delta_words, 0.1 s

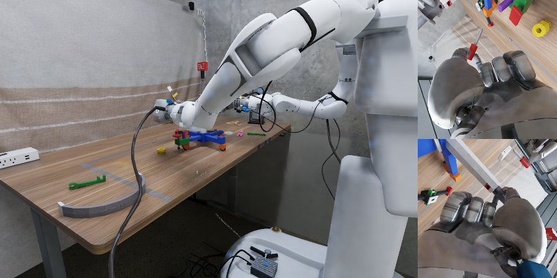R -27 120 1069, -86 29 -42, 43 -2 -90, 14, tips -46 -150 231, -44 -171 231, -20 -142 134, 1 -143 131, 21 -149 123. L -141 121 955, 31 25 92, -94 24 26, 11, tips -61 155 216, -61 175 217, -32 149 122, -11 151 120, 9 157 112. Camera 329, 0 27 96, 100 0 0

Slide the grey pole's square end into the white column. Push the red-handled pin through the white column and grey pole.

R right 0 tipaway 0 close 14i500500500 L right 11 down 2 away 16 tipaway 5 ccw 2 tipright 14 close 11t500500500i500500500
